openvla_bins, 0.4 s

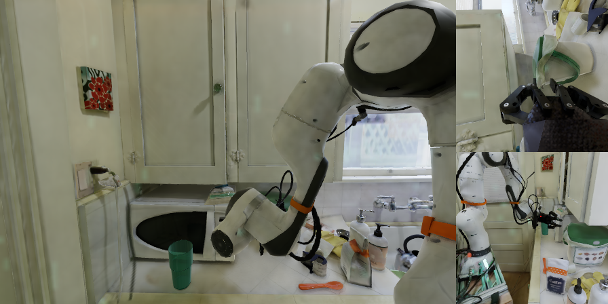R 161 236 726, 52 3 86, -14 99 5, 41. Camera 552, -1 -99 -11

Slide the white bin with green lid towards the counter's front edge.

144 128 157 128 133 127 144
